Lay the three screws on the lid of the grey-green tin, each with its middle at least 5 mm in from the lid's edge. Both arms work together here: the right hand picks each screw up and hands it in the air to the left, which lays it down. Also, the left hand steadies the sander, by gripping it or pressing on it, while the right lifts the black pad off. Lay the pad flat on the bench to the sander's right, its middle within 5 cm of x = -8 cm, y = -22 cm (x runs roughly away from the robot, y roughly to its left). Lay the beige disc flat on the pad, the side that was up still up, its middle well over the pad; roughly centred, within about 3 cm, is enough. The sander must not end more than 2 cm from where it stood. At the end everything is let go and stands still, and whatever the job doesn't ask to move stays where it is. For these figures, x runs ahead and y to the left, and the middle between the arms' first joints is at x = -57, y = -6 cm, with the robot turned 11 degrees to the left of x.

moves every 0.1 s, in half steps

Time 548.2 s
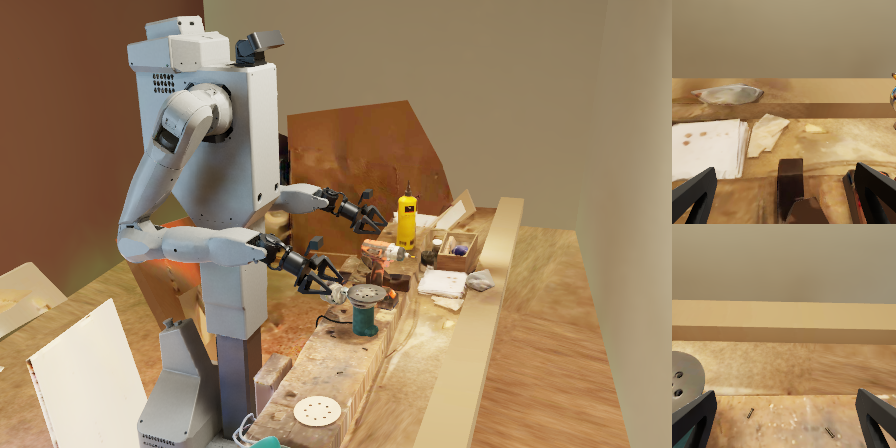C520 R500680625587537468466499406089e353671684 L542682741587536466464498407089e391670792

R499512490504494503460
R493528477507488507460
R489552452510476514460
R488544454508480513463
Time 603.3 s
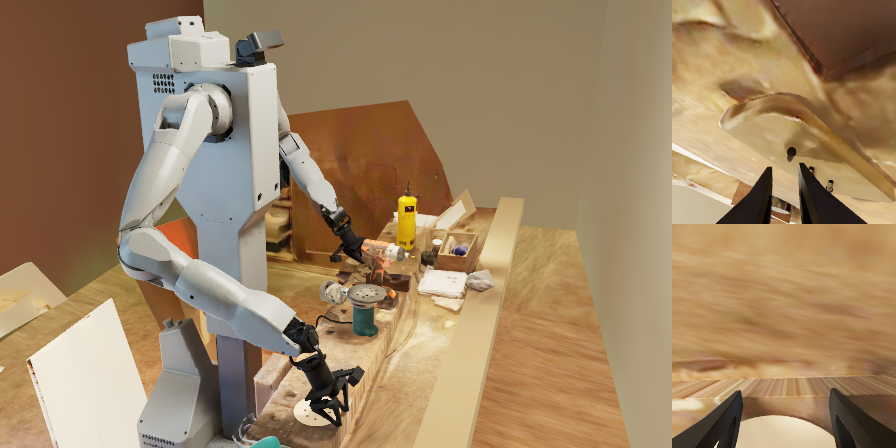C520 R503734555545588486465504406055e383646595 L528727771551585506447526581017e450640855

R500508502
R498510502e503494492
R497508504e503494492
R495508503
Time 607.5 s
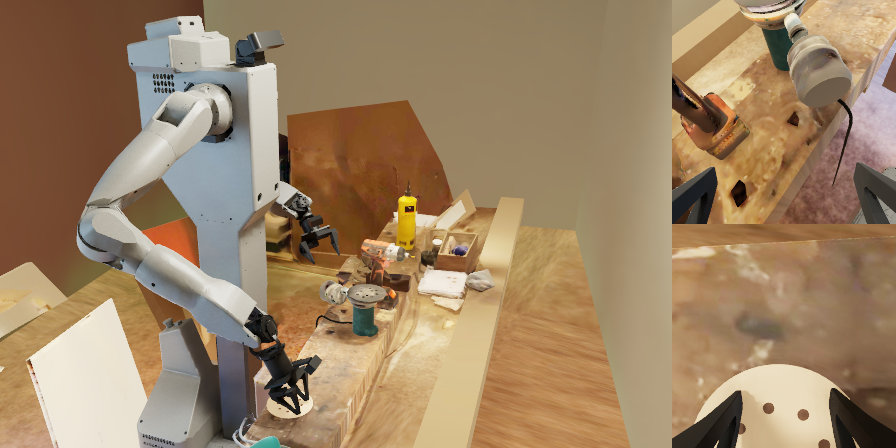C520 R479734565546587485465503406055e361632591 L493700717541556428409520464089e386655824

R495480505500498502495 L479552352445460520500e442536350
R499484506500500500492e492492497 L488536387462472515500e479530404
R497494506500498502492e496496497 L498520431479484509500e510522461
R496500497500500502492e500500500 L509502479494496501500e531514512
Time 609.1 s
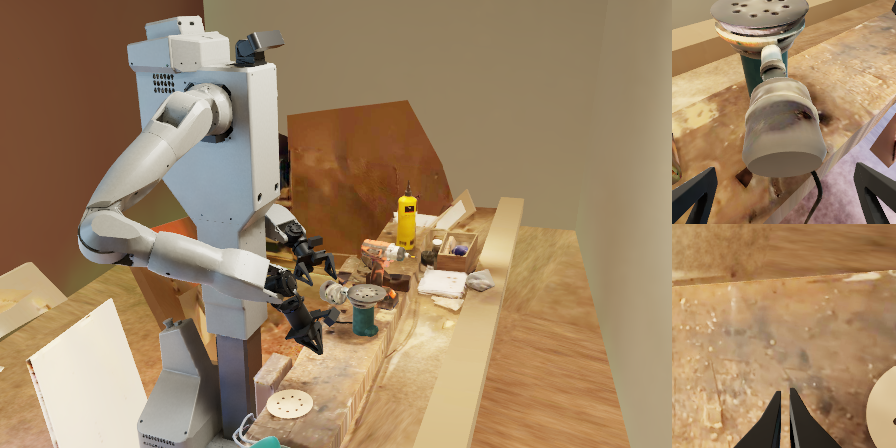C520 R491714600546589503468519407003e362635592 L491709693549542424416501446089e392664812

R566438618517494494495
R571432613517496492500
R569438625519496493500e555540514
R564442630519494493500e561534509
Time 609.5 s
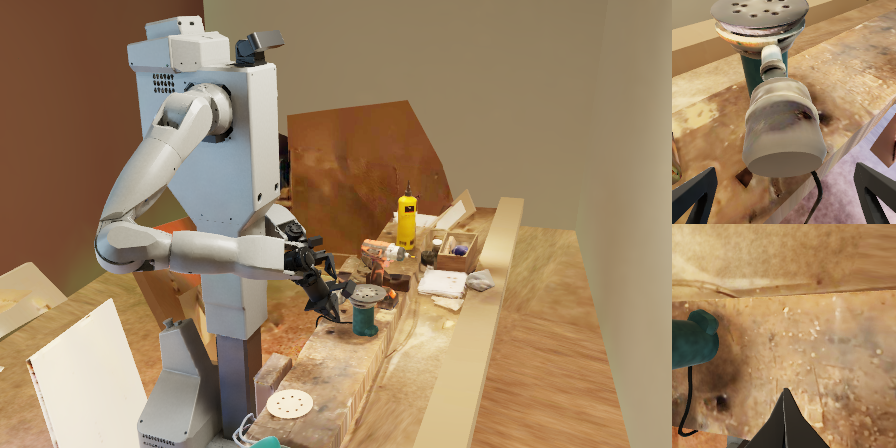C520 R501704624547587515472531409000e370643596 L491709693549542424416501446089e392664812

R566438622519494495506
R579436612517496492500
R581448625519496493500e587544524
R576472632521494495500e592538523
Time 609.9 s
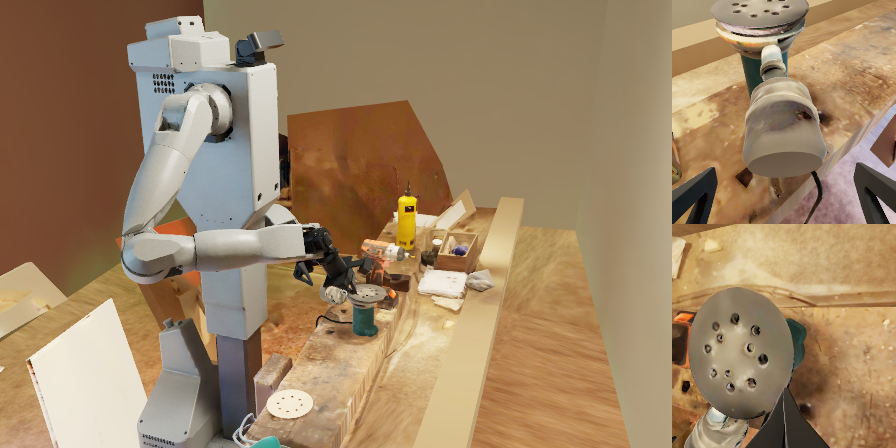C520 R513695647548583527475543413000e384652601 L491709693549542424416501446089e392664812

R581480625519496495500e599538530
R593482616517498492500
R592476620517496492500
R562486590513496496500e574522531
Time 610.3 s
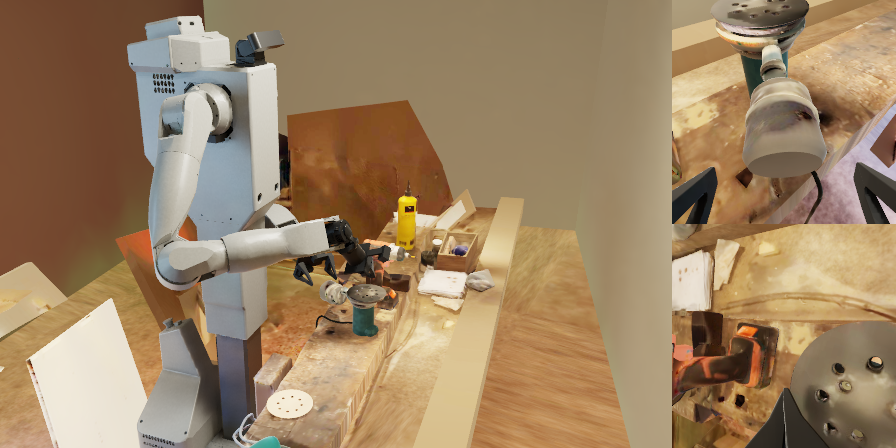C520 R528693670550578537479553418000e400659608 L491709693549542424416501446089e392664812

R540494560508498497500e552500505
R522494515
R518488488
R507492495
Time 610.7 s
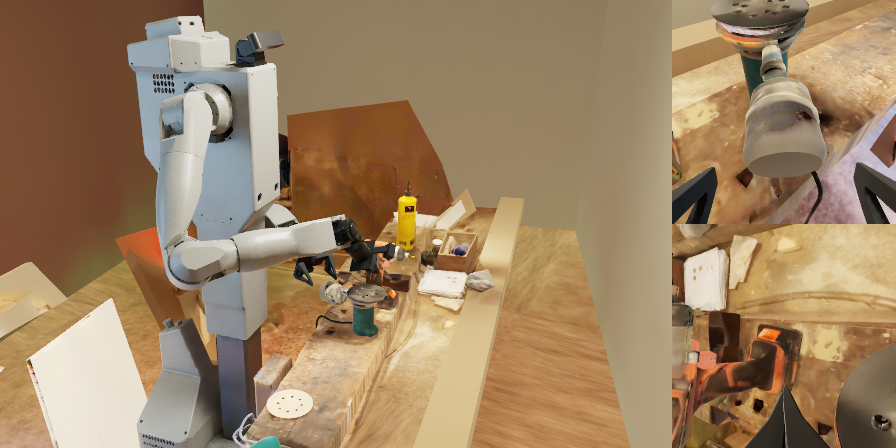C520 R531693675550577540480556419000e405659609 L491709693549542424416501446089e392664812

R502498498
hold
hold
R502498498500500500490e500500500 Le513500510
R502506498 L508510485
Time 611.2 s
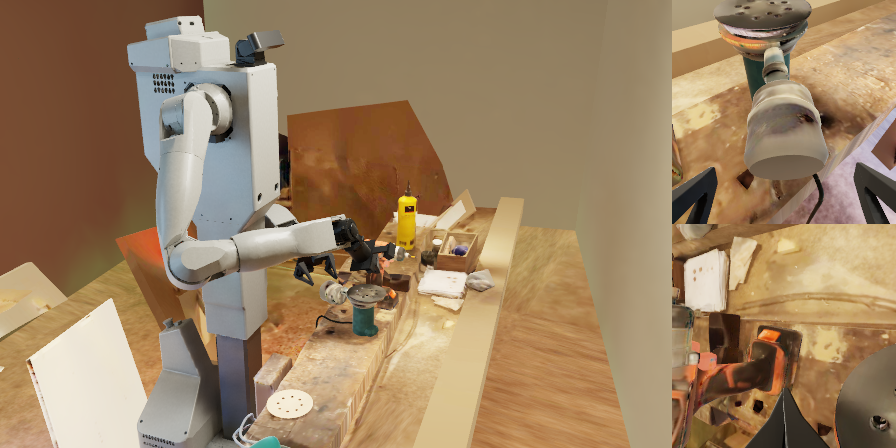C520 R532693675550577540480555419000e406659609 L492709693550542424416501445089e392664812

R502506498e501496494 L508510485e530512504
R503512496 L515518478
R505522497 L523526465
R503518492e501492490 L520520473e534520485
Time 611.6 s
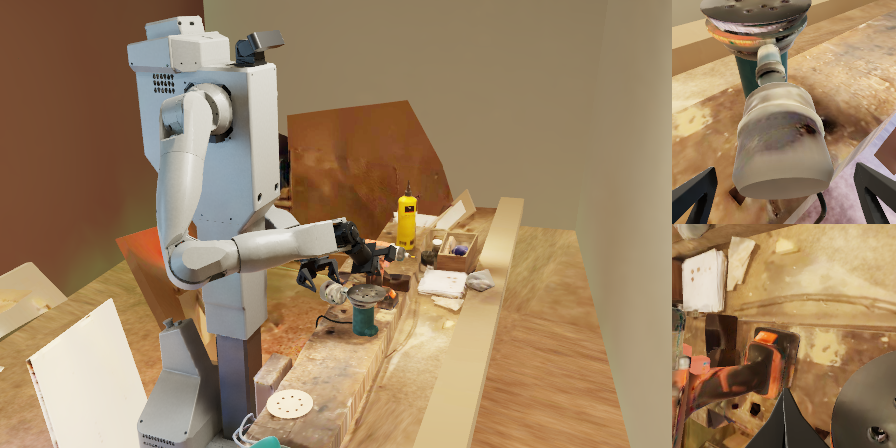C520 R532696675550577540479555419000e406659609 L495713687549542424416501446089e398667810

R503526492e501492490 L523520465
R503524492 L519514466
R503516490e501496496 L515512480e528512490
R501516492 L513510482
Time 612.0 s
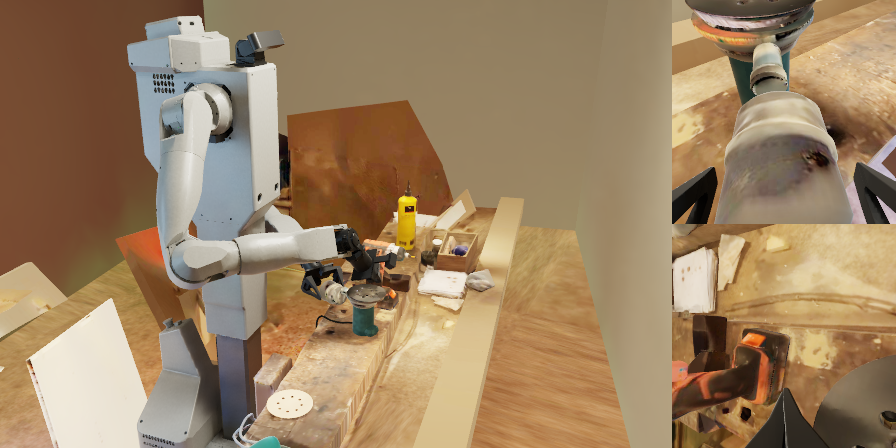C520 R533700674550577540479555419000e406658608 L498716682549542424416500446089e403671806

R501510496 L506506489500500500471
R501510496 L505500495500500500471
R495506489 L498504500500500502483
R490504482 L498504502500500502492
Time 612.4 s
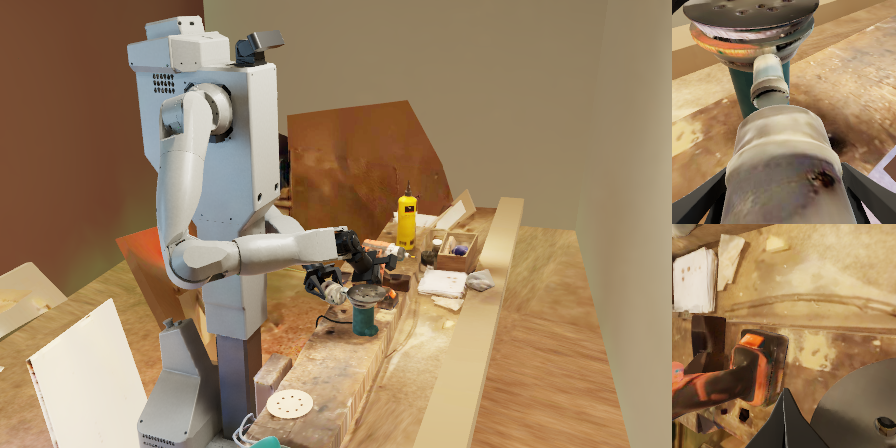C520 R533701673550577540480555419000e406658607 L499715681550542424416501446069e405671805

R488504472e488480472 L496504501500500502492
R486502468e486476470 L494504501500500502491
R485500466 L496502501
R485498464
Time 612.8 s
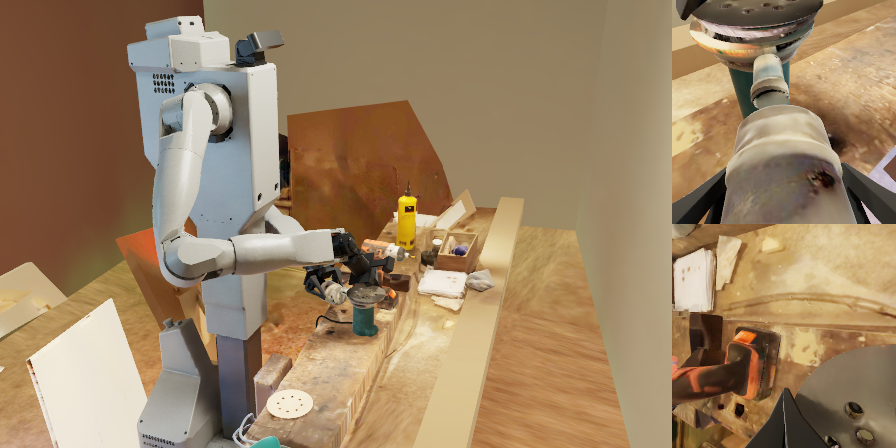C520 R530701668551576541480556420000e404654603 L499715681550542424416501446069e405671805

R489486474
R494472485
R490478486506500499500
R484490486517500494500
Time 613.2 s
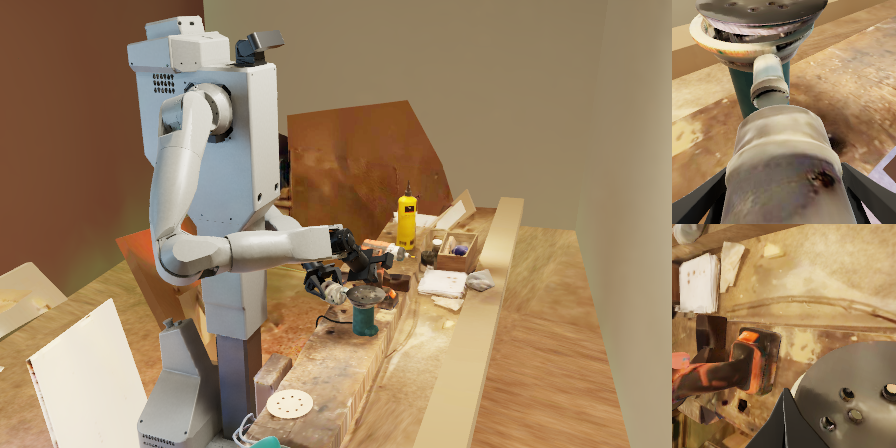C520 R530695665552574543481559421000e401651599 L499715681550542424416501445069e405671805

R470498455532504490500
R449512434544504490500e417454456
R430520411554506489500e403446454
R428516397560506488500
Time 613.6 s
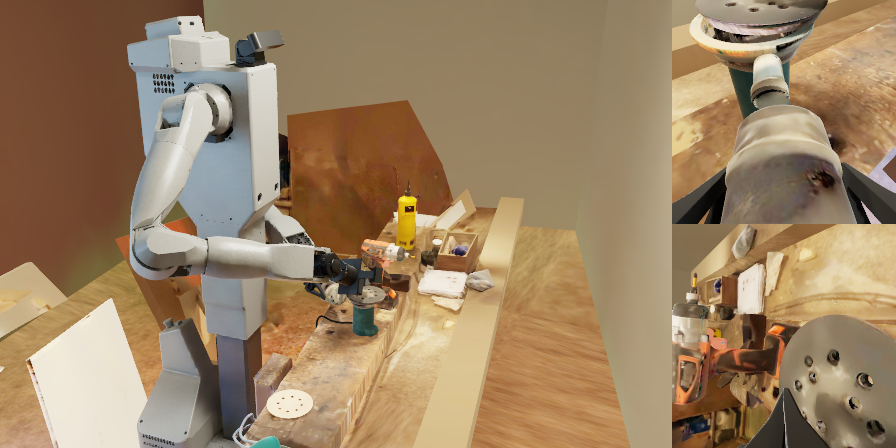C520 R522694655559550563488583446000e388645593 L499715681550542424416500445069e405671805

R429518403567506485500
R430524407569506483500e444484496
R438538425565506485536e466504511
R444548436561506486536
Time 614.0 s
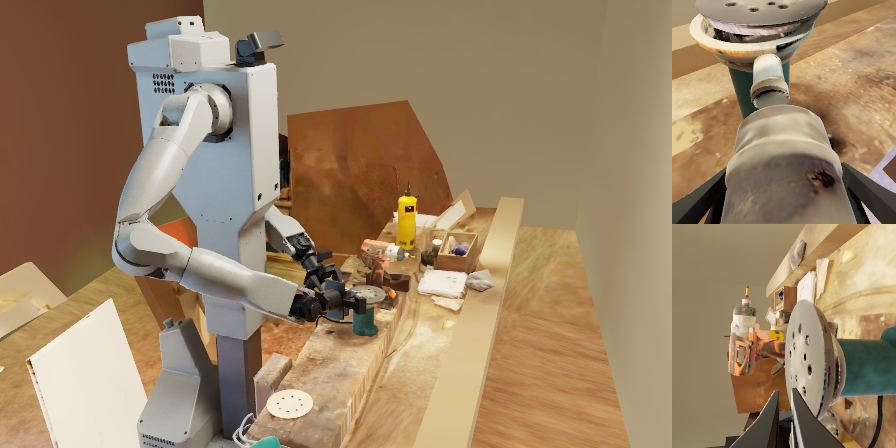C520 R513695641565515575498598482018e379642592 L499715681550542424416500445069e405671805

R462548454544504492528
R479544479527504498508
R493522503512500500500
R501502508e508500499
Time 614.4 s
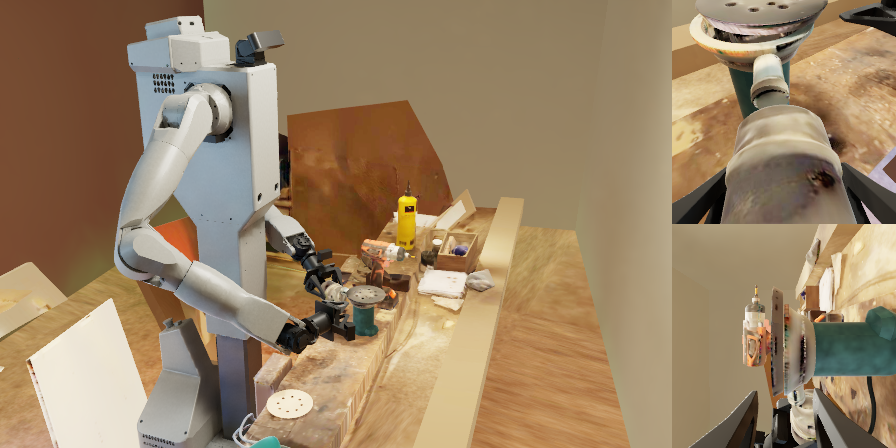C520 R508703637566501575499600499035e379646596 L499715681550542424416500445069e405671805

R504494501e507494493
R507492495
R503494490
R501496494
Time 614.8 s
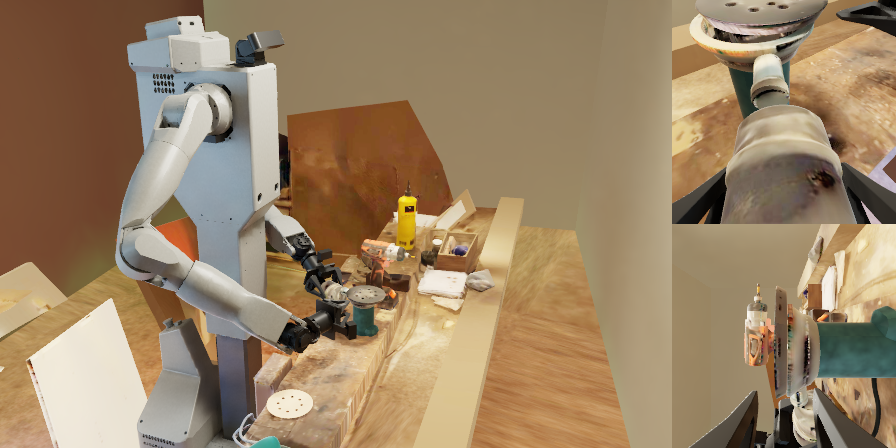C520 R508702638565501576500600500035e380646596 L499715681550542424416500445069e405671805

hold
hold
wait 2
R509498505
R516498512
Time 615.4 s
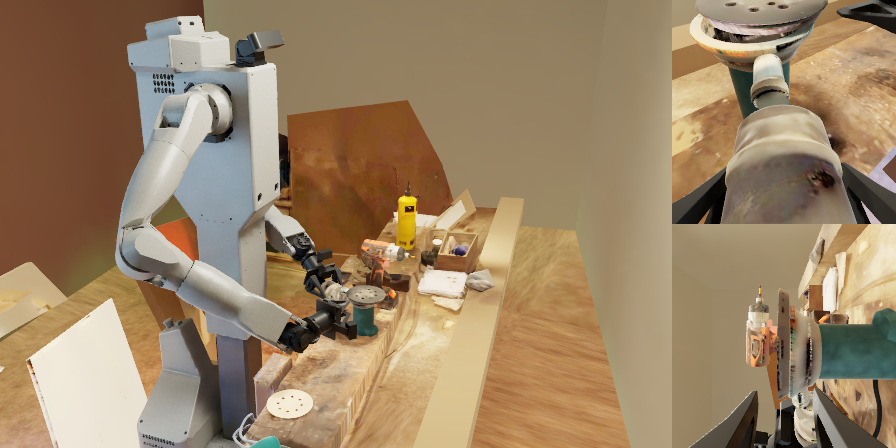C520 R509702637566500575500600500035e380646596 L499715681550542424416500445069e405671805

R527496522
R534496531
R531496535
R527498534
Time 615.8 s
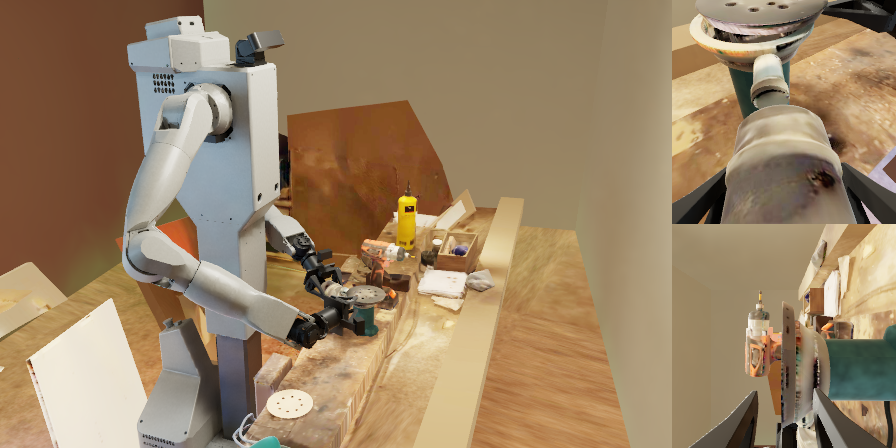C520 R515701641566500575500600499035e383649597 L499715681550542424416500445069e405671805

R518500527e518504501
R515500522e517498496
R509498509498500500465
R508496499498502498465
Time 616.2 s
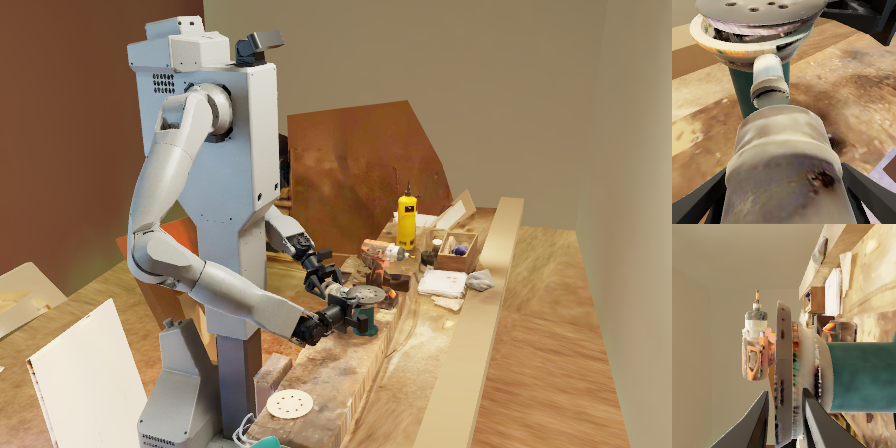C520 R517702645566500575500600500016e386649597 L499715681550542424416500445069e405671805

R504498499500502500479
R500500502500500500491
R500500502500500500491
R500502502500500500491
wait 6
R498490498
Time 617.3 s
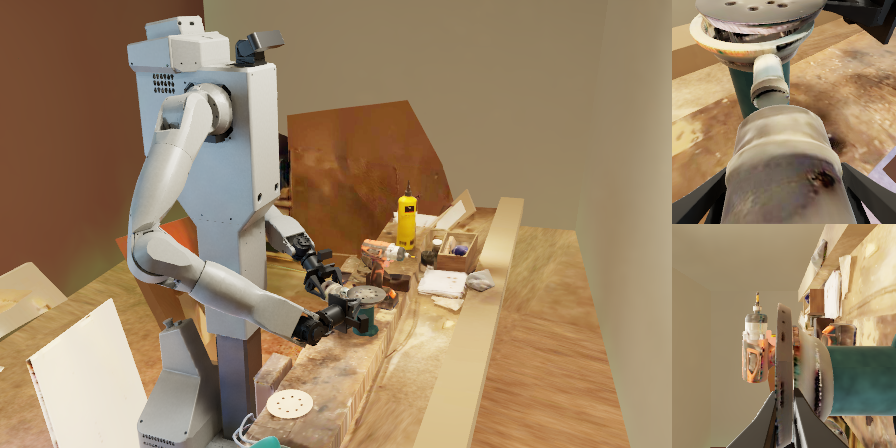C520 R517701645566500575500600500010e386649597 L499715681550542424416500445069e405671805

R497482493
R479474477500510502491
R464470457498520502491
R421492432495540507491
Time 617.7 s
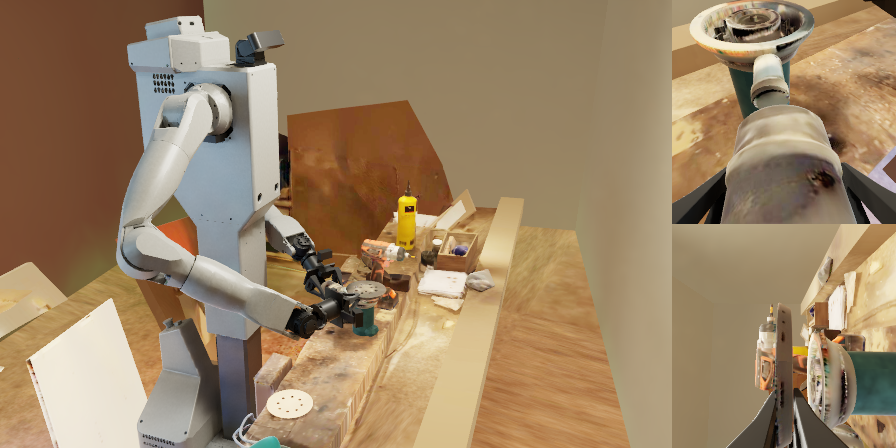C520 R515695639574501568501600498010e379644594 L499715681550542424416500445069e405671805

R393516416494554513491
R377534410494566517491e365418483
R366544402493574521491e364418493
R375586410487574533491e376450517 L500500500500500500522
